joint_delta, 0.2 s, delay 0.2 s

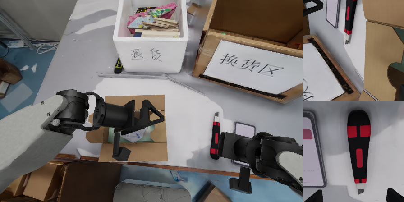R joints -26 -65 61 121 56 22 70, 404 -248 121, 20 -3 -98, 16 99 0, 60. L joints 16 42 -42 -113 -46 -38 44, 440 3 197, 9 -77 -63, -6 63 -78, 88. Camera 337 -30 615, 37 8 -92, 10 -99 -5

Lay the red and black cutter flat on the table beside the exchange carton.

R511510490484509513495499 L498500499502501501502502
